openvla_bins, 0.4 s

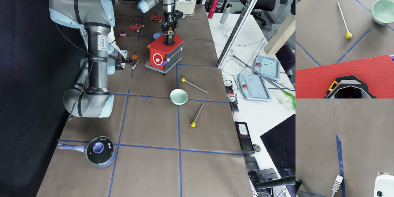R -184 -289 1338, 27 13 95, -96 2 27, 87. L 173 -480 1202, 16 71 68, -78 52 -36, 66. Camera 1024, 1 -57 -82

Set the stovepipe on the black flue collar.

128 128 128 128 128 128 254 128 128 128 127 134 136 75
